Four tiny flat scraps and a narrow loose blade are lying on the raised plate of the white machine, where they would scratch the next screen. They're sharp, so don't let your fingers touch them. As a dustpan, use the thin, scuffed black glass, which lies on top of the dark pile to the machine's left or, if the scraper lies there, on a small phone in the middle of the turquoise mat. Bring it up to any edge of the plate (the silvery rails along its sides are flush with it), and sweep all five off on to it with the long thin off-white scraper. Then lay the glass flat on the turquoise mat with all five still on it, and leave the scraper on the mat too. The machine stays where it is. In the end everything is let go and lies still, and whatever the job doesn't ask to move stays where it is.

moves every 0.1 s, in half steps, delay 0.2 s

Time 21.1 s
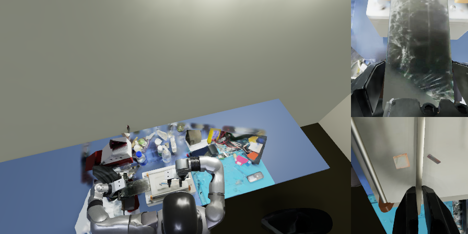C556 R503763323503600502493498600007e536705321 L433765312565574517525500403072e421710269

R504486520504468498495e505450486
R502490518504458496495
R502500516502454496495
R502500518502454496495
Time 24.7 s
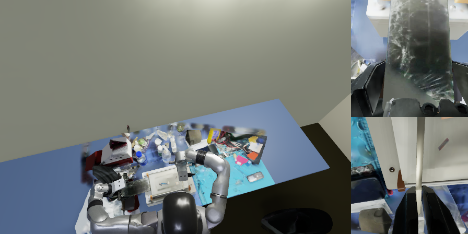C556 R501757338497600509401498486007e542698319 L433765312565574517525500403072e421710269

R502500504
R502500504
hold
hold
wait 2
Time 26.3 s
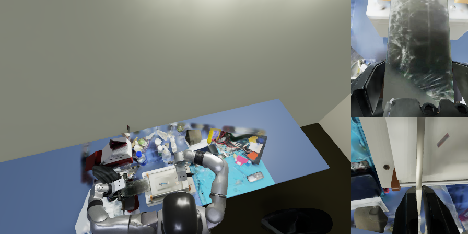C556 R499760339496599512401498483007e540699320 L433765312565574517525500403072e421710269

R498508498
R498510498
R500512498502498500495
R500512498
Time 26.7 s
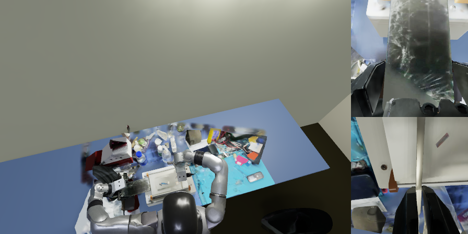C556 R498761339496599513402498482007e540700320 L433765312565574517525500403072e421710269

R500512498
R502510496
R502510496
R500512496
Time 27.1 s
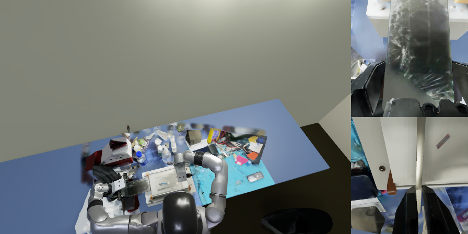C556 R498762339495599514402497482007e540700320 L433765312565574517525500403072e421710269

R502514496
R500512496
R500508496
R500506496
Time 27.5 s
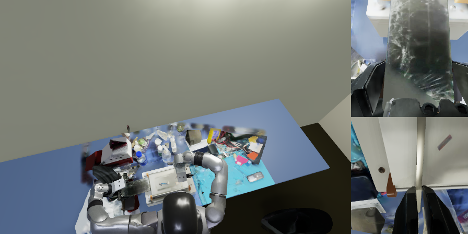C556 R498763339495599514402497482007e540701320 L433765312565574517525500403072e421710269

R500506496
R500506496
R502504496
R502504498
hold
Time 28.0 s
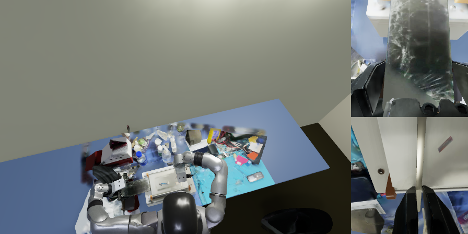C556 R498763339495599514402498482007e540701320 L433765312565574517525500403072e421710269

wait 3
R502500498500500498514
R502498500500500498505
hold
hold
R500498502500500500489
R500498502500500500489
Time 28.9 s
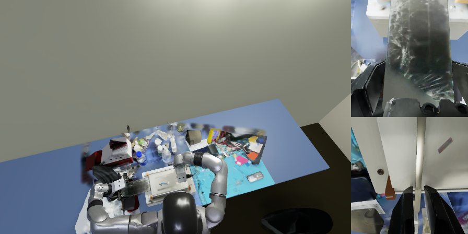C556 R498764339495599514402498481012e540701320 L433765312565574517525500403072e421710269

R500498502500500500495
R500498502500502500495
R500498502500502500495
R498500500
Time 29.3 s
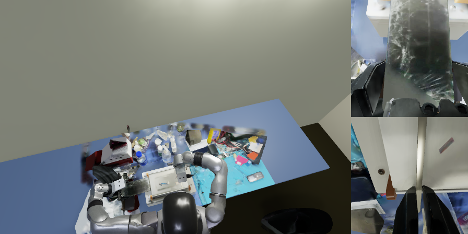C556 R498764339496599514402498481007e539701320 L433765312565574517525500403072e421710269

R496502498502500502495
R488504497
R482504494
R473502491
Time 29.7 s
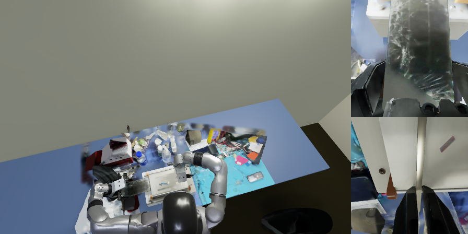C556 R498764339496599515402499482007e539701321 L433765312565574517525500403072e421710269

R467504489502498502495
R461502488
R461502486
R461502486500500504495
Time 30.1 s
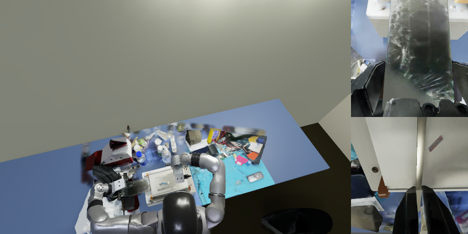C556 R495763339498598517402501482007e536701321 L433765312565574517525500403072e421710269

R461504484
R459504484500502504495
R459504484499504506495
R461502486499506506495
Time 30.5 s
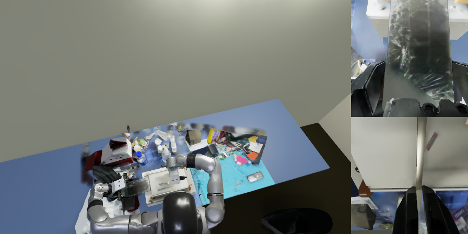C556 R490763338498598519402501482007e532702321 L433765312565574517525500403072e421710269

R461504486500506504495
R471504487
R475504489498506504495e484514500
R475504489498508504495e486516501
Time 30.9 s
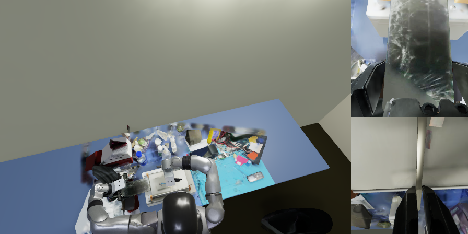C556 R484763336498598521401501486007e527702321 L433765312565574517525500403072e421710269

R473502489500508504495
R473502491500506504495
R475504491500506504495
R477504492500506504495
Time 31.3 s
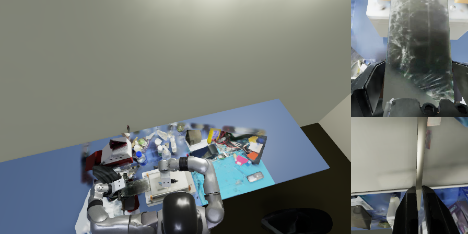C556 R481763336498598522400500491007e524704320 L433765312565574517525500403072e421710269

R479504492498506504495
R479504492
R479504494498502504495
R480504494
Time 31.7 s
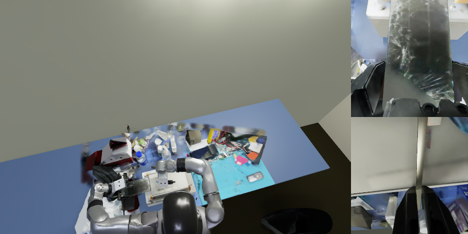C556 R478763335499597523400500495007e522704320 L433765312565574517525500403072e421710269

R482504494
R485504492500502502495
R485504492
R487504493
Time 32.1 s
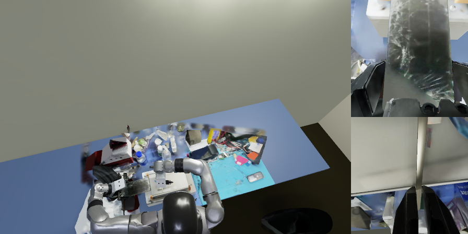C556 R476763335499597523400500497007e519705319 L433765312565574517525500403072e421710269

R489504493
R486504495
R486504495
R484504494498500504495
